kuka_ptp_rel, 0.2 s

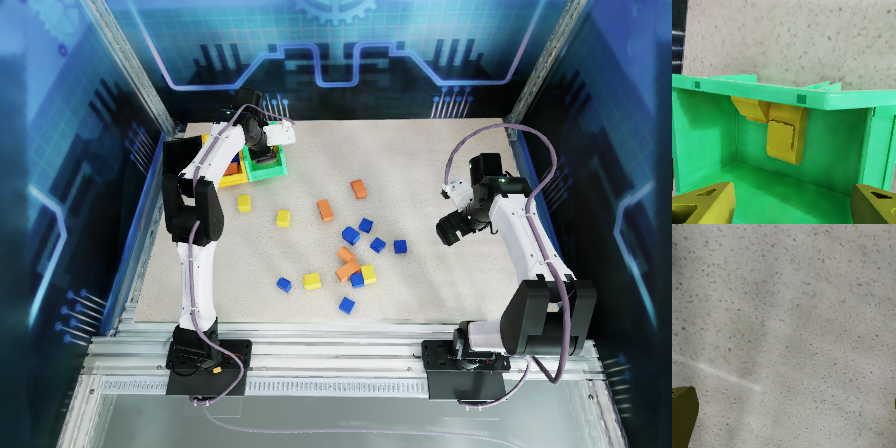R joints -1 78 64 -61 1 -29, 279 -311 150, 24 -1 -97, 46 -88 12, 88. L joints -10 132 121 -49 0 66, 560 202 128, 48 -8 -87, -86 -25 -45, 49. Camera -159 -27 943, 49 3 -87, 1 -100 -3

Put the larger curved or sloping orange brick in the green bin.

R: GRIP(88.3)
L: PTP_REL {A1 -4.50, A2 -0.55, A3 -1.18, A4 -1.85, A5 2.30, A6 -9.63}
L: GRIP(60.5)
